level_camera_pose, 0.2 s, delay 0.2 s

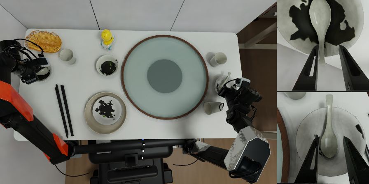R 492 784 166, 26 67 70, 94 0 -35, 32. L -468 786 220, -12 99 9, 45 13 -88, 29. Camera 853, 5 98 17, 100 -5 0
R623696291526567570594500465032 L383697305488599509545513412029

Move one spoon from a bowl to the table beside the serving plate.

L381696306487599509546514413030
